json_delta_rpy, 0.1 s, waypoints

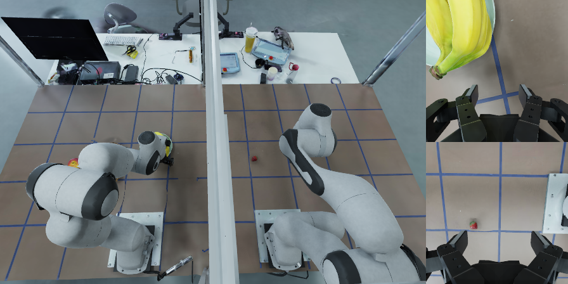R 329 -372 321, -1 -1 -100, -100 -1 1, 85. L 370 247 108, 6 -4 -100, -21 -98 3, 57. Camera -101 12 1244, 47 -3 -88, -2 -100 2

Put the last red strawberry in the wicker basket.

{"left": {"position": {"x": 18.0, "y": -95.1, "z": -11.9}, "rotation": {"roll": -0.4, "pitch": 0.0, "yaw": -7.3}}}
